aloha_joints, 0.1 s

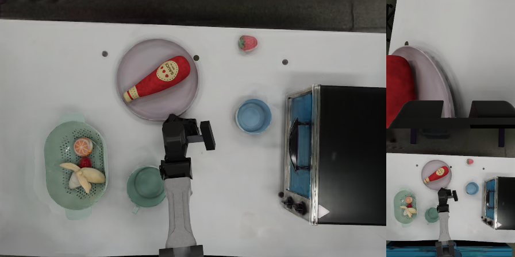R joints 6 133 87 -3 11 79, 567 73 18, 66 -12 -74, -74 -26 -62, 5. Camera 516 27 1046, 2 -2 -100, 2 -100 2
[0.112, 2.320, 1.525, -0.060, 0.200, 1.385, 0.07]

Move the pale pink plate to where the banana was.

[0.112, 2.273, 1.489, -0.035, 0.195, 1.387, 0.00]
